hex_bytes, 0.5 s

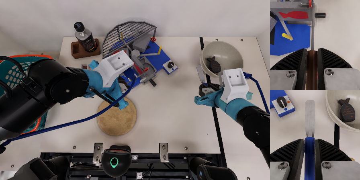R 278 458 155, 1 76 65, 99 -10 9, 16. L -40 414 148, 40 87 29, 59 0 -81, 15. Camera 588, 0 95 30, 100 0 0

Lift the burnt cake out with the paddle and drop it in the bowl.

61361E9A68A08D686CFFF800800800800800800FFF
